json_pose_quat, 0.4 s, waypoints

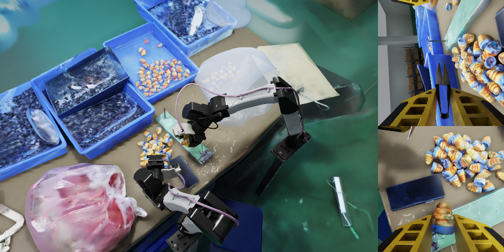R 278 107 132, 17 49 -85, 94 -33 -1, 25. L 295 252 139, 73 -60 -32, -27 17 -95, 16. Camera -168 474 1188, 40 -34 -85, -64 -77 0
{"right": {"position": [0.278, 0.107, 0.132], "rotation": [0.160, -0.786, -0.556, -0.219], "gripper": 0.025}, "left": {"position": [0.295, 0.252, 0.139], "rotation": [0.237, -0.360, 0.728, -0.532], "gripper": 0.016}}

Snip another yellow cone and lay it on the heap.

{"right": {"position": [0.268, 0.186, 0.139], "rotation": [0.193, -0.728, -0.618, -0.228], "gripper": 0.013}, "left": {"position": [0.295, 0.252, 0.138]}}
